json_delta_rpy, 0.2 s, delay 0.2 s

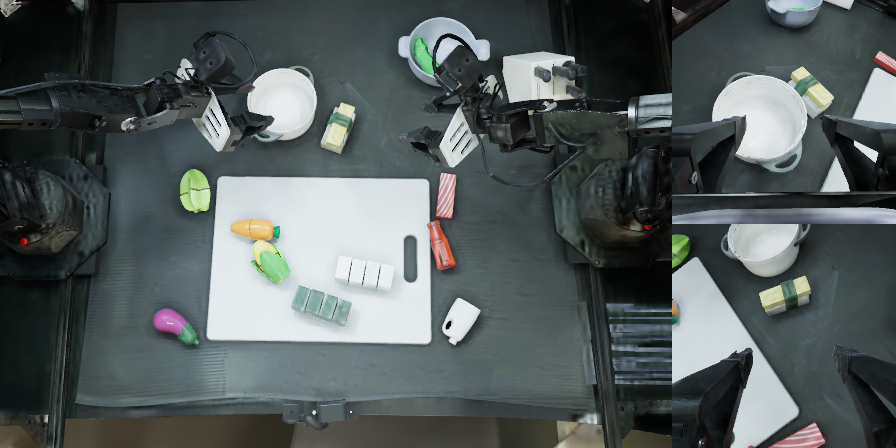R 105 -135 142, 33 68 -66, 79 -58 -21, 61. L 151 107 124, 31 -75 -59, -87 -48 15, 61. Camera -281 -12 1048, 25 0 -97, -2 -100 -1

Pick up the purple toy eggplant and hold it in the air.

{"right": {"position": {"x": -6.9, "y": 2.3, "z": 3.3}, "rotation": {"roll": 2.1, "pitch": 0.0, "yaw": 2.8}}, "left": {"position": {"x": -28.4, "y": 9.0, "z": 0.5}, "rotation": {"roll": 1.8, "pitch": 1.4, "yaw": -3.3}}}
